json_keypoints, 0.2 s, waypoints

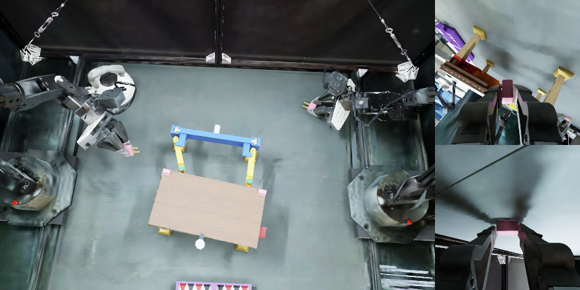R 288 -294 13, 29 65 -70, -91 41 0, 25. L 87 215 119, -45 -68 -57, 84 -12 -52, 14. Camera -184 -12 924, 35 0 -94, 4 -100 1
{"right": {"points": [253.3, -371.5, 97.4, 309.0, -302.9, 13.1, 267.6, -284.2, 13.2]}, "left": {"points": [141.2, 297.6, 187.7, 101.0, 213.3, 110.4, 72.6, 217.5, 128.0]}}

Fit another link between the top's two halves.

{"right": {"points": [252.3, -370.3, 98.6, 296.1, -296.6, 14.1, 277.9, -288.3, 14.3]}, "left": {"points": [141.3, 297.6, 187.6, 95.3, 214.2, 113.9, 78.4, 216.7, 124.4]}}
